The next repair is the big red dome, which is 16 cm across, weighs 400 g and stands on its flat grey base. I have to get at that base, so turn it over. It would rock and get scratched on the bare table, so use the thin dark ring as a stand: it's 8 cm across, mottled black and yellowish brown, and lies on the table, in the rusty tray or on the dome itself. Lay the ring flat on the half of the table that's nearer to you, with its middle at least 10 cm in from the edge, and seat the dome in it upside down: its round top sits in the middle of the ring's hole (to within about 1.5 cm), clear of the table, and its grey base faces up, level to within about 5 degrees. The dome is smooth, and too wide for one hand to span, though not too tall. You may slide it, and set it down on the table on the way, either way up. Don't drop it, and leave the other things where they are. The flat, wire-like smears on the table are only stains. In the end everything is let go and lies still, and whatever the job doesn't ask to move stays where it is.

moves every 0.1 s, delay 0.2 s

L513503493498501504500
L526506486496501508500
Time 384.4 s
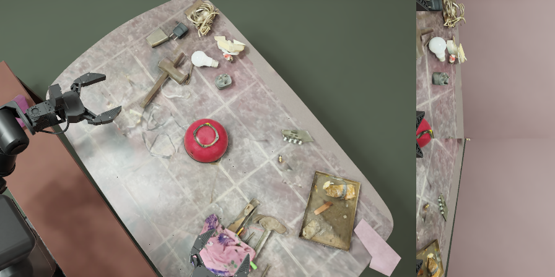C576 R517802258555526579582502443108e417830186 L431806366584527547548501412108e323834299

L534502482497502507500
L534502482497503507500e544495522
L534504482496503508500e530490533
L533502484496502508500
L532507488495500511500e526477554
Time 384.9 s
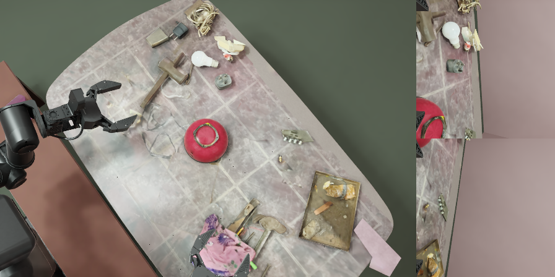C576 R517802258555526579582502443108e417830186 L443810358581540542546501411108e339833308

L536508485494501512500e537474548
L539507483494501513500e546473538
L540508482494502514500e551473526
L540508482495502513500e548473518
L537507483496502510500
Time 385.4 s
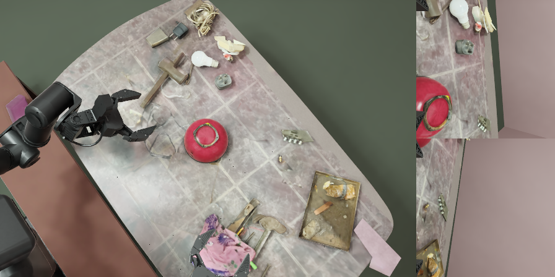C576 R517802258555526579582502443108e417830186 L458813351575554537544501410108e352826323

L533508483496503509500
L533508483495503509500e527474514
L533508485495502509500e525471517
L531512491497501510500
L531514491496502511500
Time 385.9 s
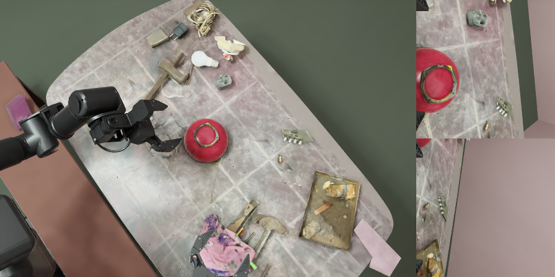C576 R517802258555526579582502443108e417830186 L477817341564571528540500408108e372812330

L529514492496502510500e524467509
L518508496498501506500e511475513
L511510503500500505500
L511513504499501505500
L511511504498501504500e506480510
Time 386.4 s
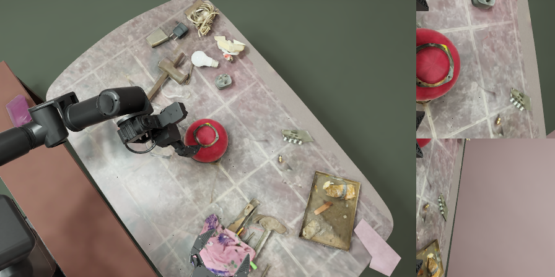C576 R517802258555526579582502443108e417830186 L489823338554581522538500407108e382798334

L509508503498501503500e504480512
L506508507500500503500
L505507504500500503500
L505506502
L505505501499500502500e502484508
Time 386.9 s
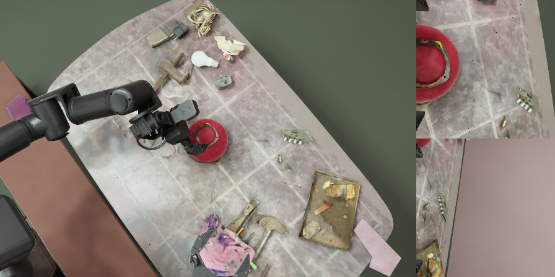C576 R517802258555526579582502443108e417830186 L494828340550585519537500407108e385791337

L504505501499500503500e502481509
L503505507502500503500
L502503502
hold
hold
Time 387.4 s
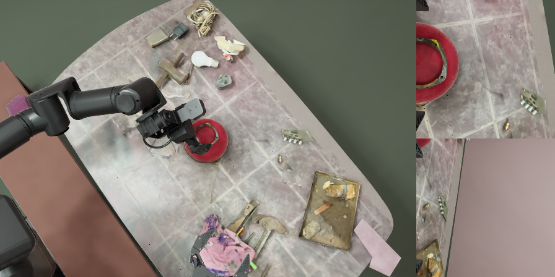C576 R517802258555526579582502443108e417830186 L496830340547586518536500407108e387785338

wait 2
L504514501500500500493
L508529502500500501493
L506532502499500501490
L504527501499500501493
L502522502
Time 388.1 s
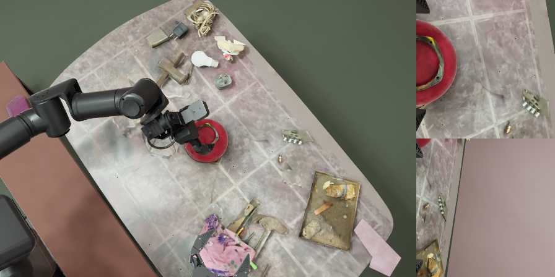C576 R517802258555526579582502443108e417830186 L498836341547586518536500407103e387785337

L501519500
L500513500e499498502
L499508500e499496504
L499503505502500500469
L500501502501500500469
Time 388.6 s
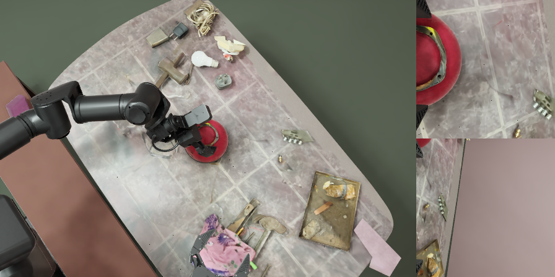C576 R517802258555526579582502443108e417830186 L499846341547587517536499407097e388786337

L500500500500500500473
L500499500500500500487
L500500500500500500488
L500500500500500500488
L500493500
L499486500
L498476499
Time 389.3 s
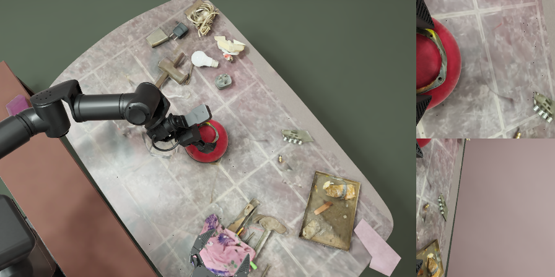C576 R517802258555526579582502443108e417830186 L499846341546587518536500407079e387785337

L495471498
L494469499
L493468498
L496480499
L500492501e498495505
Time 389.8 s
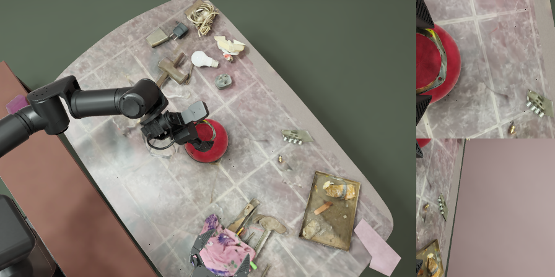C576 R517802258555526579582502443108e417830186 L496834340546587518536500407079e387783339

Le498496504
hold
hold
hold
hold
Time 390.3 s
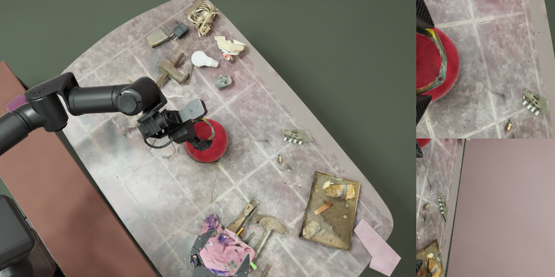C576 R517802258555526579582502443108e417830186 L496830340547587518536500407079e386783340

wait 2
L496506486500503500490
L493511473500506500490
L490517465500507501490
L493511480500504501490
L494511480500504500490
L492513473500506500490
L489518465500507501490e494509501
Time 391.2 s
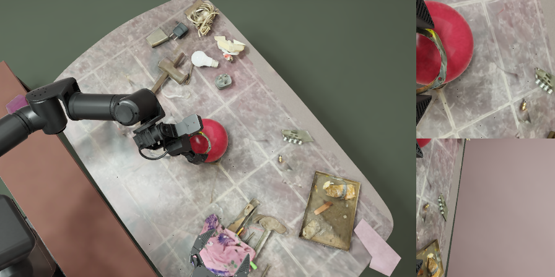C576 R517802258555526579582502443108e417830186 L493834329549586514528500404079e384788340

L493511480500504501490e496502503
L493511482501505500490
L493511475500506500490
L490517465500507501490
L494511478500505500490
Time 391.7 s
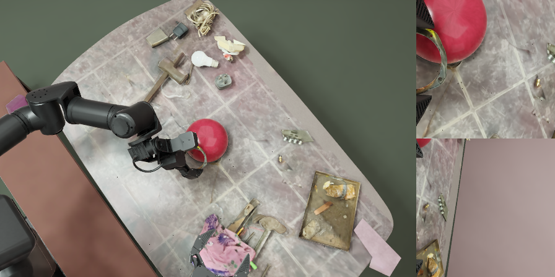C576 R517802258555526579582502443108e417830186 L490840317549586510519500402079e382791340

L493512478500505500490
L492516474500505501490
L489520466500507501490e499507496
L494512478500505500490e499501500
L494516484500504500490
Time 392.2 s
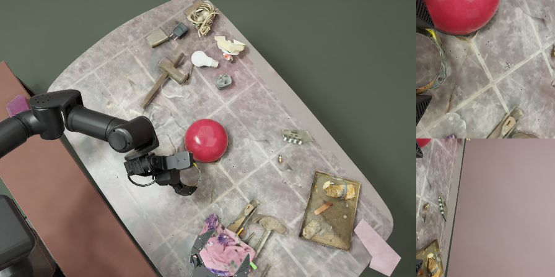C576 R517802258555526579582502443108e417830186 L486847303550587505509500400079e381796338

L495522482500504500490
L492524479500504501490
L495525487
L498528494
L497528498
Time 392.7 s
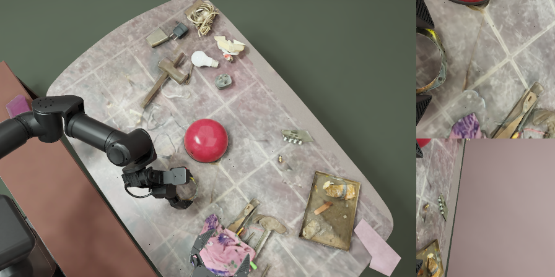C576 R517802258555526579582502443108e417830186 L484856295550586501502500400079e380799336

L497523498
L499514499
L498509499e501497502
L499505499500500501517e502496502
L500502502501500501517
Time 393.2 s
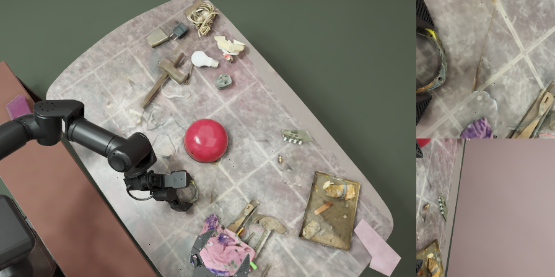C576 R517802258555526579582502443108e417830186 L483866293550587500502499400079e379802335

L500501501500500500514
L500501500500500500507
hold
hold
hold
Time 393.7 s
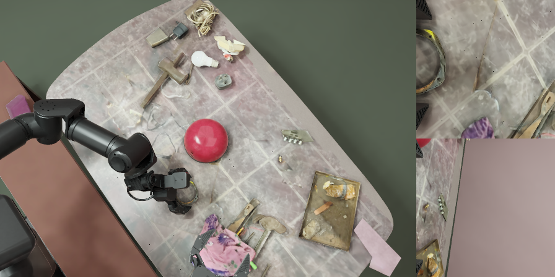C576 R517802258555526579582502443108e417830186 L483866293550587501502500400095e379801335

hold
L499486500
L498471500
L498454500500501499513
L494449502500500499513
L498467502500500498511
L501488501500501498505
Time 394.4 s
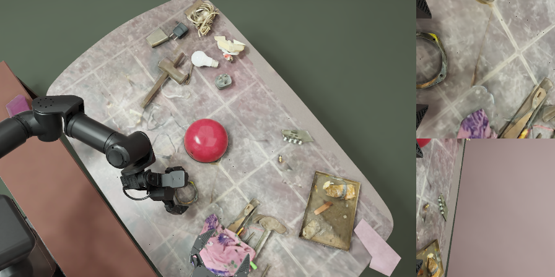C576 R517802258555526579582502443108e417830186 L481854293548588501502500400100e380798337

hold
hold
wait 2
L509488518501497497500
L518477535501494495500
L521480541501493494500
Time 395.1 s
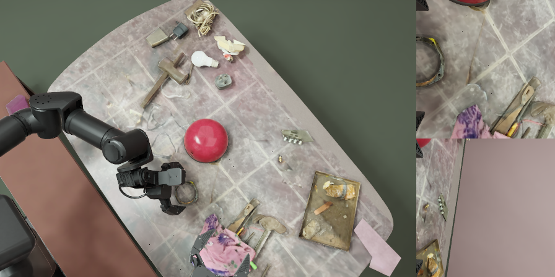C576 R517802258555526579582502443108e417830186 L481848295551586501502500400108e379796340

L518491537500494495500
L515497533500495496500
L516498535501495496500
L517499534501495496500
L516500535500495497500
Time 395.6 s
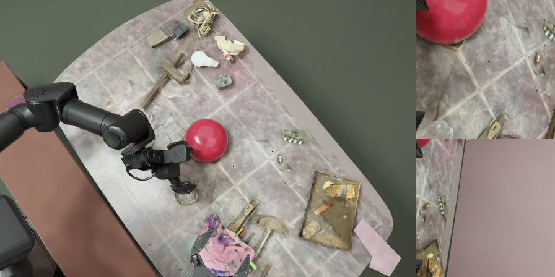C576 R517802258555526579582502443108e417830186 L491842313558581507511501401108e378792343

L515500534500495497500
L516500536501494496500
L514500532501495497500
L508501521500497498500
L508500517500498498500
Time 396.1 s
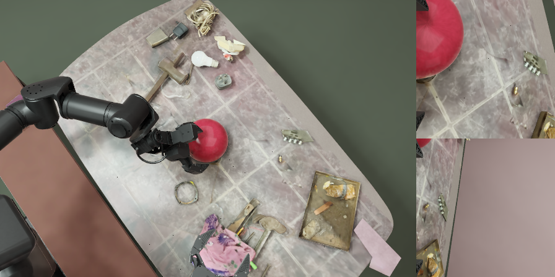C576 R517802258555526579582502443108e417830186 L499842330562577513520501402108e378790345

L508501516500498499500
L507500517500497499500
L507499512500498498500
L505500510
L504501508501499499500
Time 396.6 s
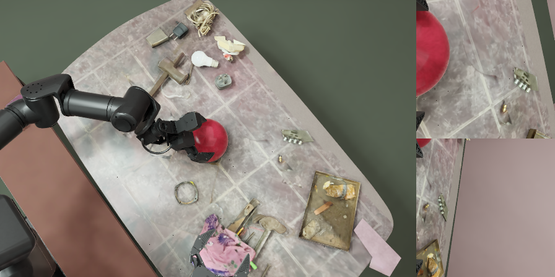C576 R517802258555526579582502443108e417830186 L502842337564575515523500403108e378789345

L504500508
L504500506500499500500
L504500507500498499500
L504500506
L502501503
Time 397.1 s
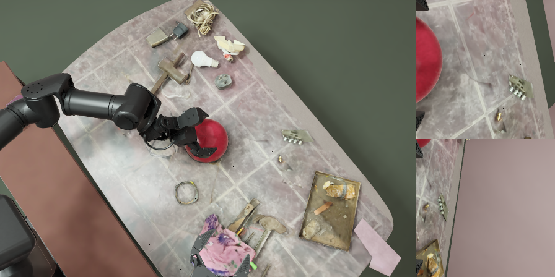C576 R517802258555526579582502443108e417830186 L504842342565574517525501403108e379788345

hold
hold
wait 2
L513507503
L525515507
L519514506
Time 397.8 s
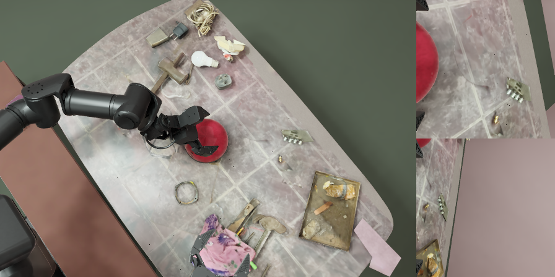C576 R517802258555526579582502443108e417830186 L506843343565574517525500403108e380788343

L515517508
L518522508
L514528505
L509529506
L496518504
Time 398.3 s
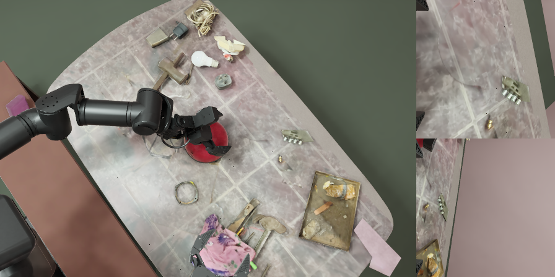C576 R517802258555526579582502443108e417830186 L517853344566574516525500403108e389786335

L484506499
L477500495
L476501490
L470502488499501501500
L465503487499501502500
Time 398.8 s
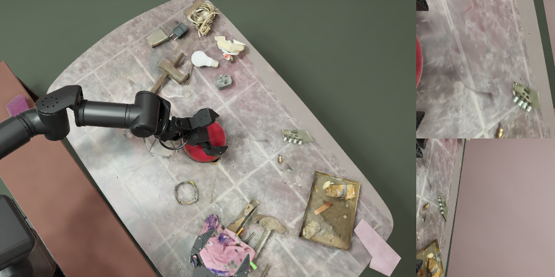C576 R517802258555526579582502443108e417830186 L512856345565574518526501403108e386789336

L471503489499501502500
L470504488498501503500
L465504488498500505500
L470504491499500504500
L471504490499501504500
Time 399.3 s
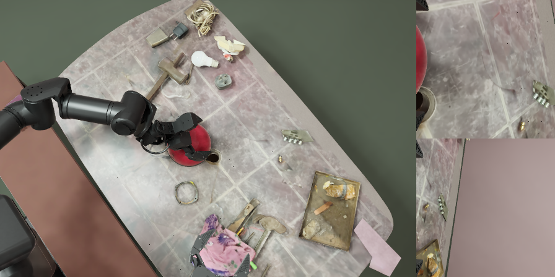C576 R517802258555526579582502443108e417830186 L494857340562577517526500404108e372795346

L466504489499501505500
L470504491499501504500
L470504491499500504500
L465503490499500504500e478511504
L470503490499501504500e480510502
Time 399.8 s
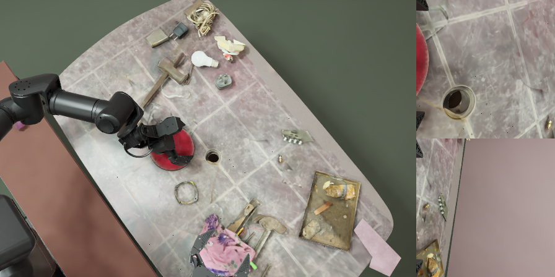C576 R517802258555526579582502443108e417830186 L480857336556581516526500404108e362798350

L470504490498501504500
L466503490498500504500
L469504492499500504500
L469504491499501504500
L465504490499501505500
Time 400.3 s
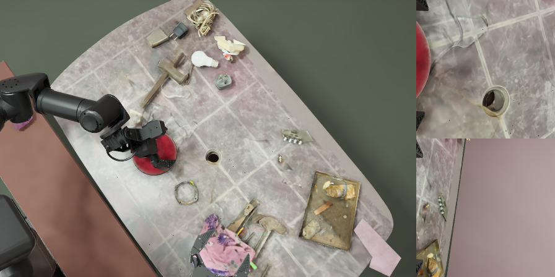C576 R517802258555526579582502443108e417830186 L466858332552584514526500403108e353800352

L469504492499500504500
L470503491499500503500
L465502490499500504500
L469503491499501504500
L471502491e478505499
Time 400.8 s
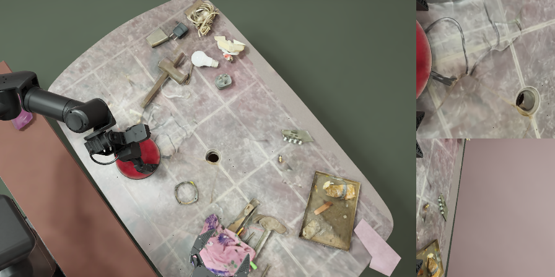C576 R517802258555526579582502443108e417830186 L451858328546588512526500403108e344801354

L466501490e473505499
L469502490499500502500
L469502490
L466502490
L469502491
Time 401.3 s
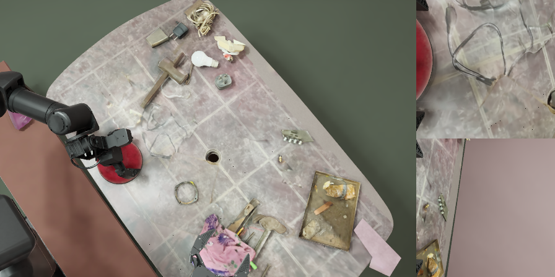C576 R517802258555526579582502443108e417830186 L435858324543589511526500403108e330800355

L469502490
L465502490
L469502490
L477501492
L483500493
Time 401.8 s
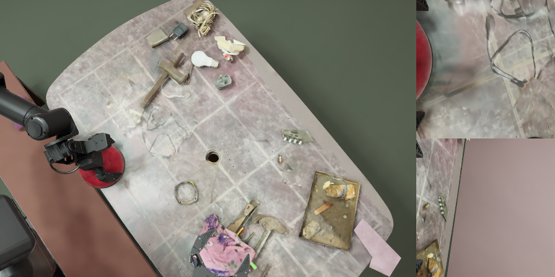C576 R517802258555526579582502443108e417830186 L419859320543590512526500403108e318797356

L488501495
L493501496
L501479499499500498500
L508457501498499496500
L506459504497497489500
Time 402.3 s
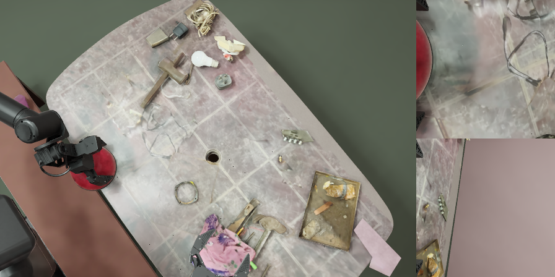C576 R517802258555526579582502443108e417830186 L414857318543590510526498403108e311792356

L498473502496496484500
L490491497497498492500
L493500494
L498500498
hold
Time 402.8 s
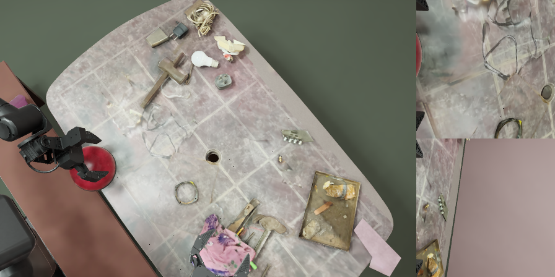C576 R517802258555526579582502443108e417830186 L415845319556582508529490405108e302782357

hold
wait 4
L496494498497498493500
L492488497494495485500
L484490494492495485500
L481493491491496487500
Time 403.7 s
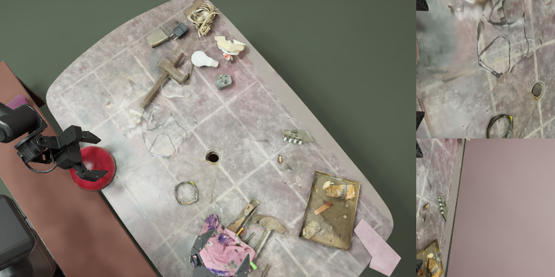C576 R517802258555526579582502443108e417830186 L415841319564577508530484406108e299777357

L479494491490496487500
L477496491489496487500
L474499492488496489500
L472501493487496489500
L471501492487496489500
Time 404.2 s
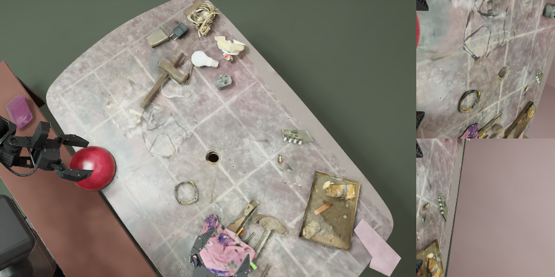C576 R517802258555526579582502443108e417830186 L408833316584555502528460413108e291759354

L470504492486496490500
L471503491486497490500
L471503491486497490500
L471504491486496490500
L471507491486495490500
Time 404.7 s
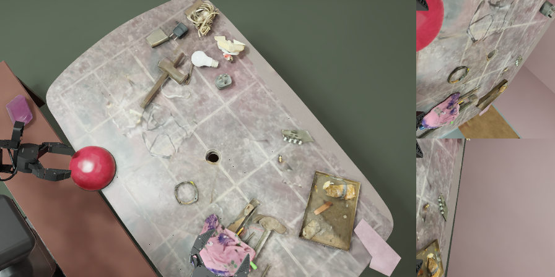C576 R517802258555526579582502443108e417830186 L395830311594533496520434428108e288763352

L472511489486494491500
L472513488485493492500
L474516488485492493500
L475518489485492494500
L481519491485491494500
